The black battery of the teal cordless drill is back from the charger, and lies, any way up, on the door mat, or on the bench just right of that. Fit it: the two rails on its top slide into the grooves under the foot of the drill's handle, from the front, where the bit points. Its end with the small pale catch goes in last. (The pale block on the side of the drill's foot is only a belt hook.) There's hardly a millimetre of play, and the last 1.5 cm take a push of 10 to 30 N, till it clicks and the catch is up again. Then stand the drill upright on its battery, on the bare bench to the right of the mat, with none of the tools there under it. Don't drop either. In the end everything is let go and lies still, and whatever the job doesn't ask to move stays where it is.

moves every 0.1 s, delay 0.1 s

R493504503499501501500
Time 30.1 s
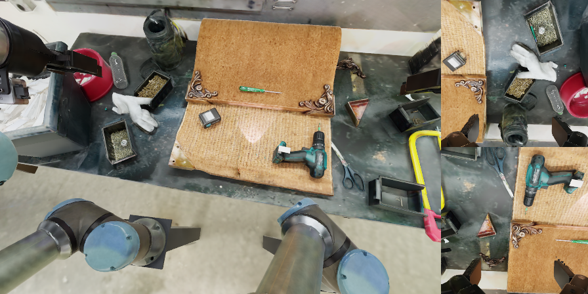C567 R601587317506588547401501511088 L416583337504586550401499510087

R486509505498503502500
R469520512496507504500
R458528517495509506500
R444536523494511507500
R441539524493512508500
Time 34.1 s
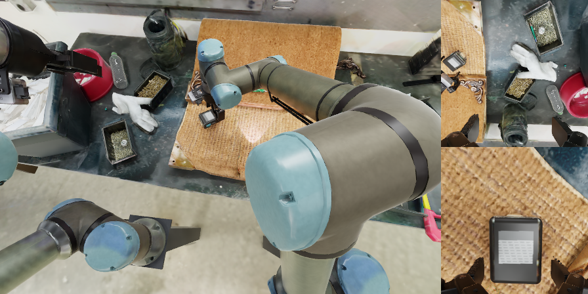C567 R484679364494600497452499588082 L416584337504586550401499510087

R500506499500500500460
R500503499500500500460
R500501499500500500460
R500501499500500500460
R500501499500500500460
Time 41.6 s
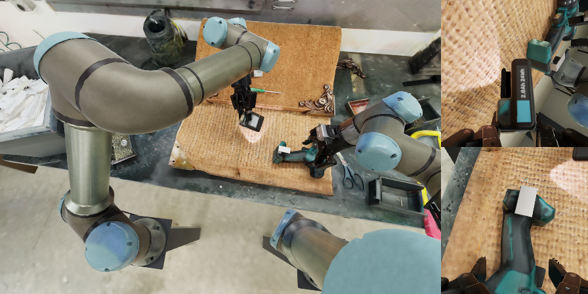C567 R568673314462592500502501600077 L515659345512560421551428453038

R490524499
R493515499
R498505500500500501460
R499503500500500501460
R500501500500500501460
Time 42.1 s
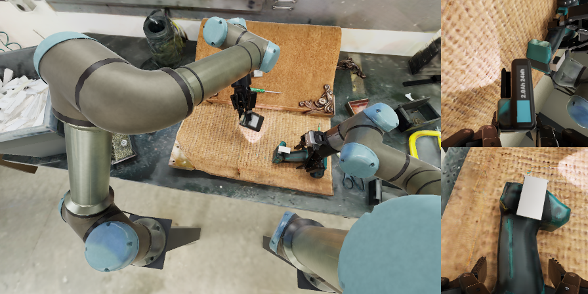C567 R565681314461592500502501600069 L515659345512560421551428453038

R500501500500500500460
R500500500500500500460
R500500500500500500460
R500499500500500500460 L503498500502505496490
R500498500 L506496500504509492490
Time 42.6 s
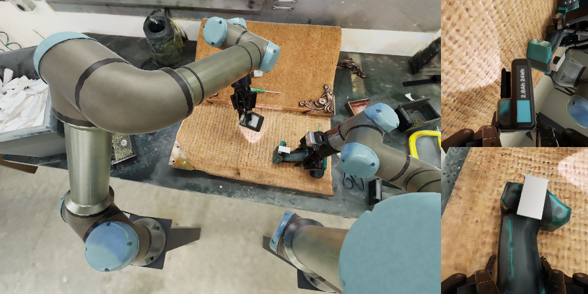C567 R565681314461592500502501600053 L515659345512560421550428453038

R500495500 L514490501508521481490
R500493501500499501490 L519486502510529474490
R500491501501497503490 L525481503512538467490
R500492501502495505490 L525480503513541466490
R500492501502494506490 L527485503512544466490
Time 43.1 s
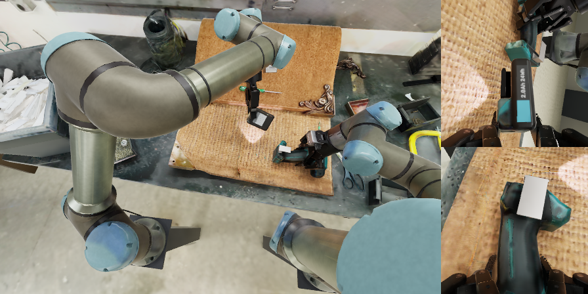C567 R564679313459591499500501600053 L522654346504567426500426432038

R500493501502494506490 L527491503511546467490
R500495501502495505490 L527506503509547469490
R500496501502497503490 L527518503507548470490
R500498501 L527530503506549472490
L528533504505551473490
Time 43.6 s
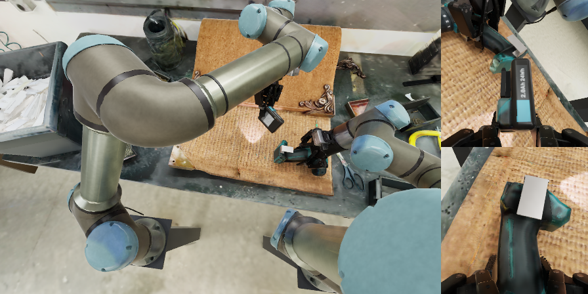C567 R564677313452588498492498600053 L534655347492579439423456454038

L524534501503546477490
L522532498502542480490
L515526492501528487490
L510522488501518492490
L504515488500506498490
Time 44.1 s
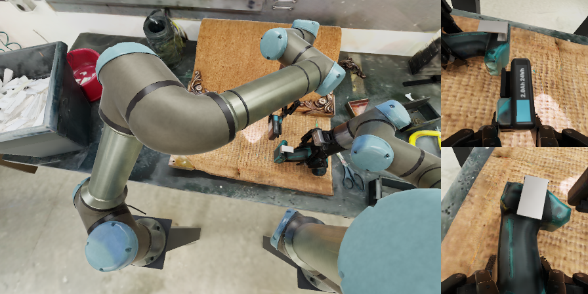C567 R564677313452588498492498600053 L543668347483585451401486510038

L502509491500503499490
L501503495
L501501497
hold
hold
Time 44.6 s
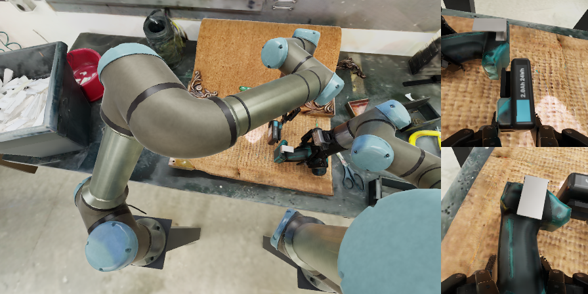C567 R564677314452588498492498600053 L544671344482586451402487514038

hold
L501499499
L501499498
L500500495501500501490
L500500492
L500500489
L500500488
L500500488
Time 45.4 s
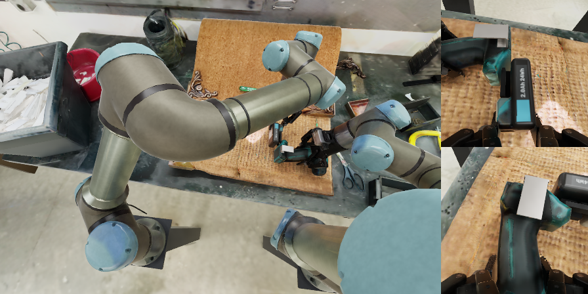C567 R564677314452588498492498600053 L544671340482586452402487514038

L500500489
L500500490
L499500490
L499500492
L499500494
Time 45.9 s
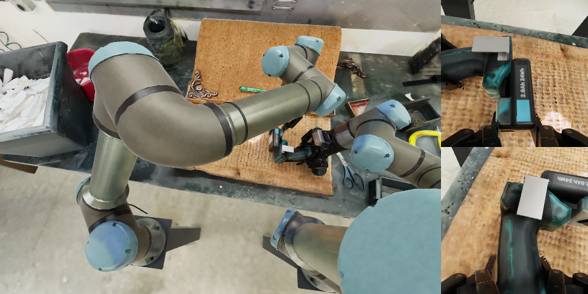C567 R564677314452588498492498600053 L544671336481586452402487514038

L500500497
hold
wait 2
L500500497
L499500495
L499500492499500500490
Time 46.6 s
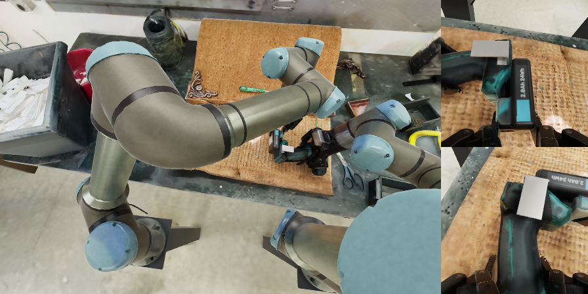C567 R564677314452588498492498600053 L544671334481586452402486514038

L498500491
L499500494499500501514
L499500497500500501510
L501499509500500501510
L502500516500500500505
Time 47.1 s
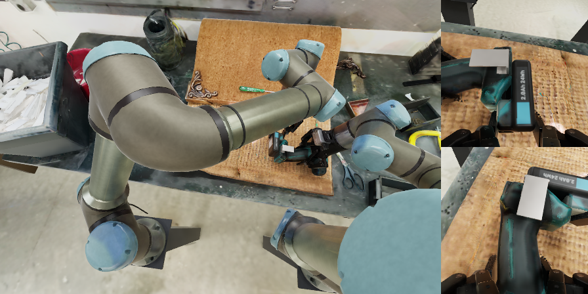C567 R564677314452588498492497600053 L543671332481585451402486514046

L504499522500500500460
L504500521500500500460
L505500513500501500460
L505501505500501500468
L504502498500501501483
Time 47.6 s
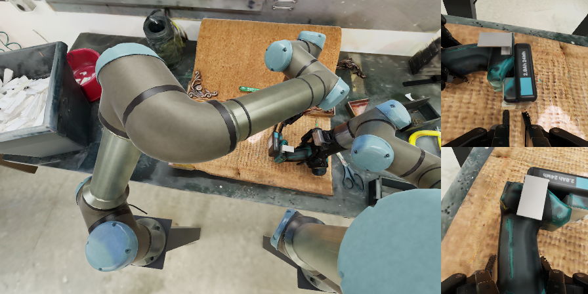C567 R564677314452588498492498600053 L546670339481586452402487514011

L504502496500500501494
L501502492
L499501489
L495500488
L493499490
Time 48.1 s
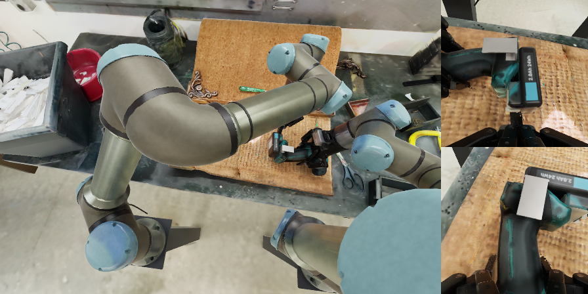C567 R564677314452588498492498600053 L547670336481585452402486514000

L493500489
L494500487
L497500488
L497500491
L499500495
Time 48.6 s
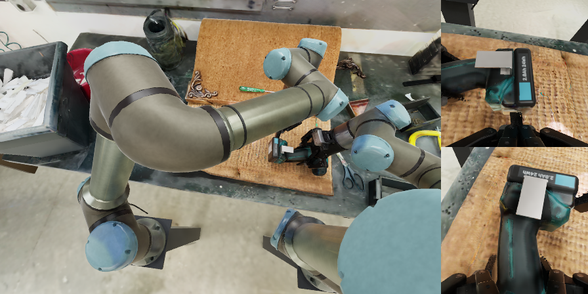C567 R564677313452588498492498600053 L544670332481586452402486514000

L499501496
hold
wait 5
L500500503
L501500507
L503492519
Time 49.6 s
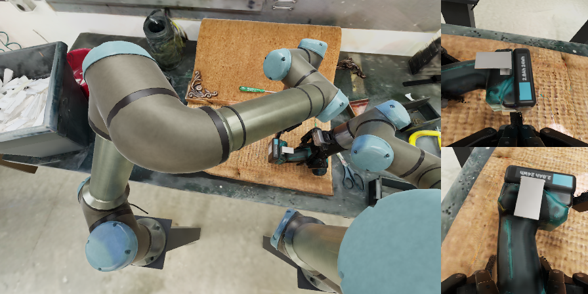C567 R564677313452588498492498600053 L544669331481586452402486514000

L505484528
L506480527
L505482520
L501491510
L500497506
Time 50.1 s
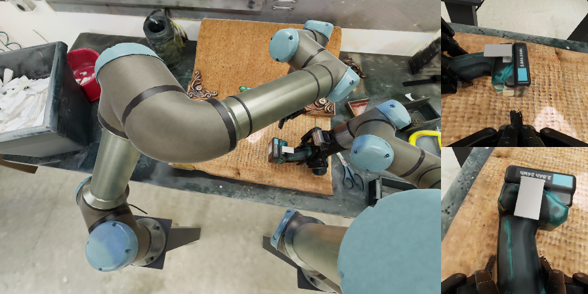C567 R564677314452588498492498600053 L547662340481586452402486514000

L498503501
L499502501
L498502501
L499502501
L499502501
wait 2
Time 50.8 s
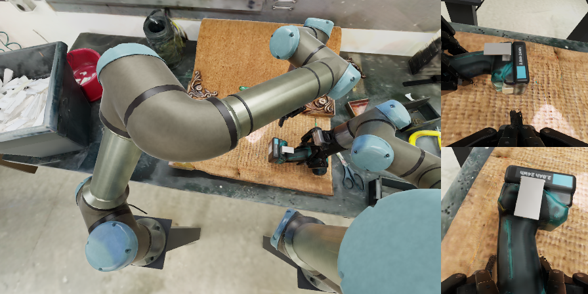C567 R564677314452588498492498600053 L547662341481585452402486514000

hold
R500495500 L493496500501500499500
R500489500 L486492499503500499500
R506476500498501497490 L469481499507501498516
R512468500497501493490 L458473498510501498516
R527459500493503484490 L444465498513501497530
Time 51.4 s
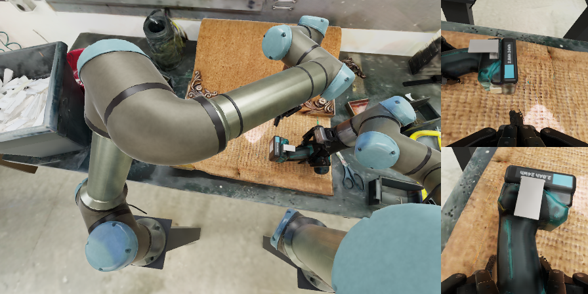C567 R565671314454589498493499600053 L540658341481588456402486514007

R536458499491504478490 L440462498514500497518
R547457500489506472490 L436460498515500497530
R550460500489506470490 L437460498514500497518
R554463501488507468490 L436461498514500496530
R555466501488507467490 L436461498514501496518
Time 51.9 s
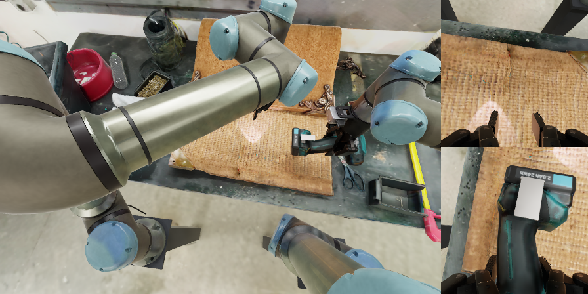C567 R584653314490598486503515599053 L512642340485596477401488512046

R555473500487507467490 L437462497515501496530
R555477500487507467490 L439462497515501497518
R555485500487508467490 L450469498512500497524
R555488501488507467490 L460475499509500498512
R555495500487507467490 L477486499505500499508
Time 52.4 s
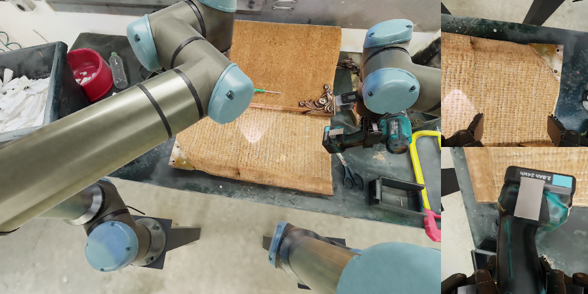C567 R609642314536587465526526593053 L486626339490599498401491511083

R555498501487507467490 L488492499
R555505501487507467490 L497498500
R554508501488506467490
R545516501490505472490
R537520501492504477490
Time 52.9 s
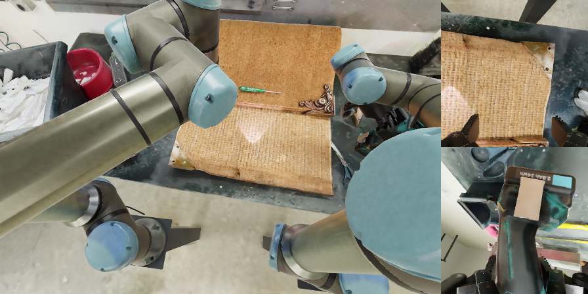C567 R633643314567551446550524583053 L481623339491600501401491511087

R521527501495502487490
R512529500497501493490
R503524500
R502517500
R501507500
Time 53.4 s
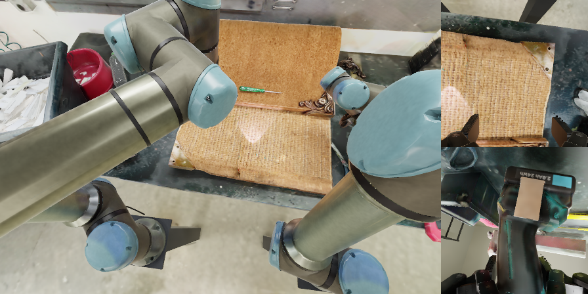C567 R641654314572536441556520580053 L481623339491600501401491511087

R501503500
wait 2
R500504500
R500507500
R500514500499499499490
R500517500
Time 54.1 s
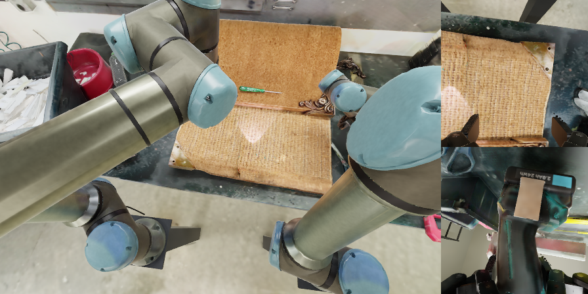C567 R641657315572535441556520580053 L481623339491600501401491511087

R500516500
R500512500
R500507500
R500505500
R499504500
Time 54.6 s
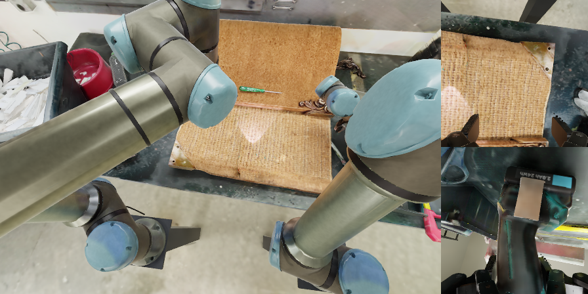C567 R641662315573534441556520581053 L481623339491600501401491511087

R498504499
R498503499
R498503499
R498503499
R498503499
R498503499
R498503499
R498503499499500501534
R498503499499500501534
R498503499499500501534
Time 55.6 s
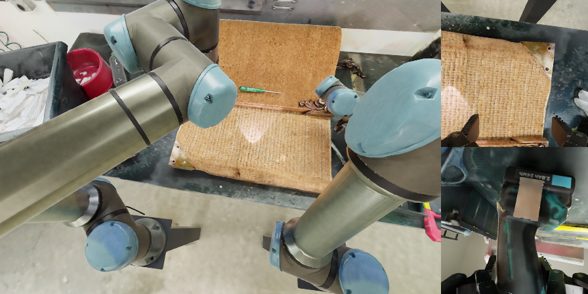C567 R641662315573534441556520581057 L481623339491600501401491511087

R499502500499500500527
R495499502499500500515
R492496505
R484489513
R478484519
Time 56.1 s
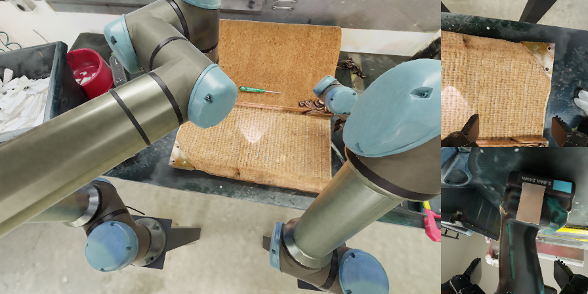C567 R639662316573534441556521580087 L481623339491600501401491511087

R472480523
R472481522
R478486517
R485491512
R493496505
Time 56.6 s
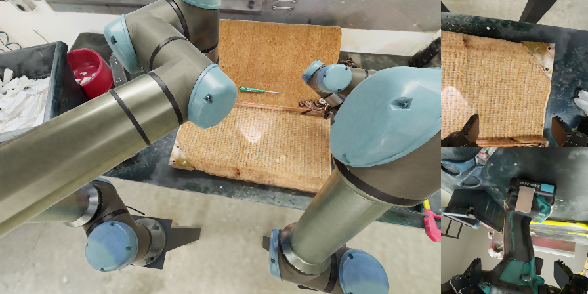C567 R628654325573534441556521581087 L481623339491600501401491511087

R497498502
hold
hold
hold
hold
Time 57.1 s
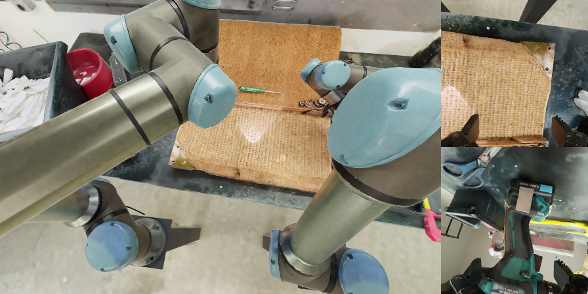C567 R627653326573534441556521581087 L481623339491600501401491511087

hold
hold
hold
hold
hold
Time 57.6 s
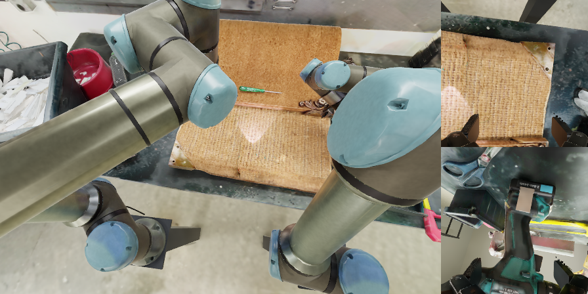C567 R627653326573534441556521580087 L481623339491600501401491511087

hold
hold
hold
hold
hold
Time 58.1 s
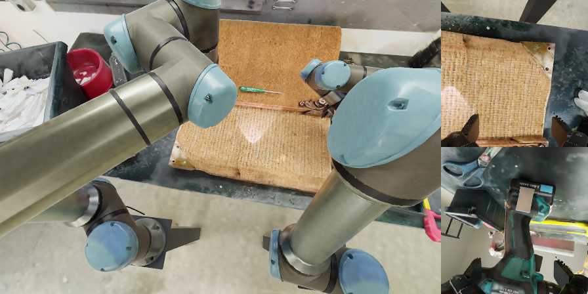C567 R627653326573534441556521580087 L481623339491600501401491511087

done
